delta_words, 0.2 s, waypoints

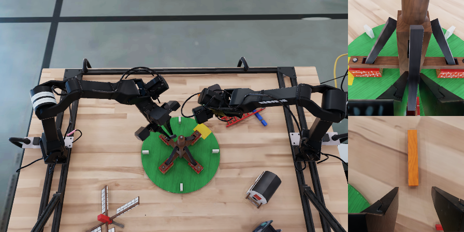R 142 966 476, -20 87 45, 91 0 41, 34. L -22 924 345, 57 61 -55, -69 0 -72, 10. Camera 1022, 0 91 41, 100 1 0

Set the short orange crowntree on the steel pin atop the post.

R left 8 down 34 away 18 tipaway 0 open 1 L away 2 tipaway 1 cw 1 tipleft 1 close 10
